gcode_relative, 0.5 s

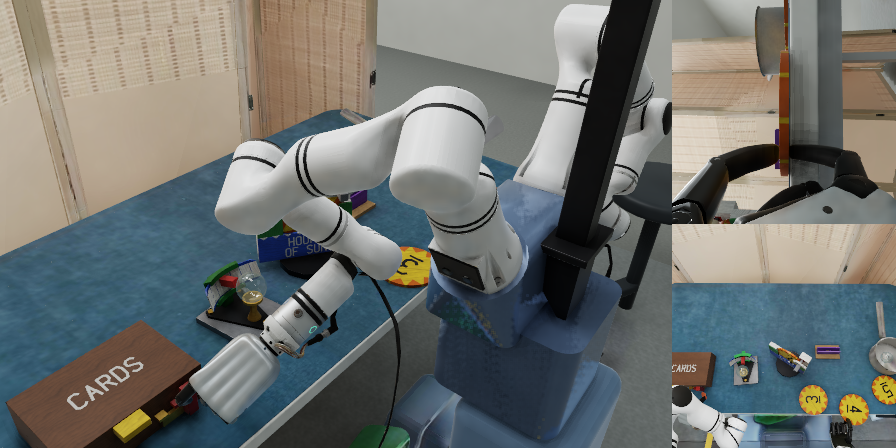R 173 -295 4, 91 -40 5, 6 0 -100, 6, tips 3 97 112, -10 109 150, -18 81 95, -35 85 84, -51 84 72. L 279 363 68, 75 6 -66, -6 100 2, 37, tips 2 89 128, 20 121 158, 26 76 99, 42 76 86, 54 81 69. Camera -267 719 762, 53 -65 -55, -77 -63 0

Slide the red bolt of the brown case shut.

T1 G91 G1 X0.9 Y1.1 Z0.6 A-0.2 B-0.1 C-2.7 S30.4
T1 M100 (thumb) -1.0 -2.2 6.1
T1 M100 (index) -0.3 7.8 3.6
T2 G91 G1 X0.4 Y-0.1 Z0.5 A0.0 B0.0 C0.0 S33.7
